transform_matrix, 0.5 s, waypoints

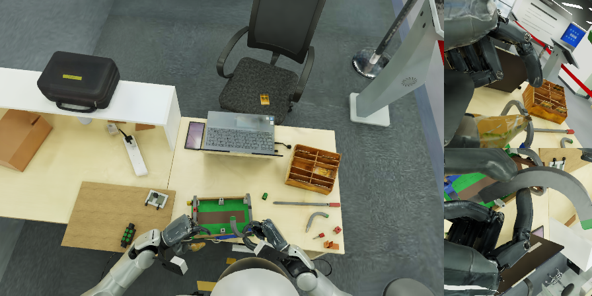R 266 -28 341, 1 93 -36, 93 12 34, 10, tips 29 116 121, 18 133 132, 2 107 74, -19 110 78, -39 109 74. L 253 93 305, -10 -88 -46, -78 36 -52, 32, tips 55 -111 116, 59 -150 129, 28 -105 68, 7 -114 72, -12 -119 68. Camera 74 43 1320, 46 1 -89, 5 -100 1
right matrix: -0.356 0.934 0.009 0.266 0.337 0.120 0.934 -0.028 0.872 0.336 -0.357 0.341; gripper: 0.010; thumb: 0.029 0.116 0.121; index: 0.018 0.133 0.132; middle: 0.002 0.107 0.074; ring: -0.019 0.110 0.078; little: -0.039 0.109 0.074
left matrix: -0.622 -0.777 -0.103 0.253 -0.308 0.363 -0.879 0.093 0.720 -0.515 -0.465 0.305; gripper: 0.032; thumb: 0.055 -0.111 0.116; index: 0.059 -0.150 0.129; middle: 0.028 -0.105 0.068; ring: 0.007 -0.114 0.072; little: -0.012 -0.119 0.068

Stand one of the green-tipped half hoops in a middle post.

right matrix: -0.356 0.934 0.009 0.265 0.337 0.119 0.934 -0.028 0.872 0.336 -0.357 0.341; gripper: 0.000; index: 0.018 0.133 0.131
left matrix: -0.912 -0.385 0.138 0.245 -0.342 0.534 -0.773 0.066 0.224 -0.753 -0.619 0.343; gripper: 0.029
